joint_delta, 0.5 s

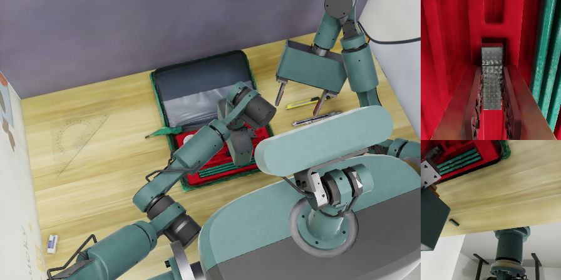R joints 155 -113 89 76 30 -143 -105, 376 -200 194, -32 38 -87, -53 -83 -18, 86. L joints -127 -130 146 -44 -7 93 29, 392 -48 29, 0 -1 -100, -100 7 0, 10. Camera -129 213 1196, 43 -16 -89, -35 -94 0

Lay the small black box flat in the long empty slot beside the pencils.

L503501500495503502500515
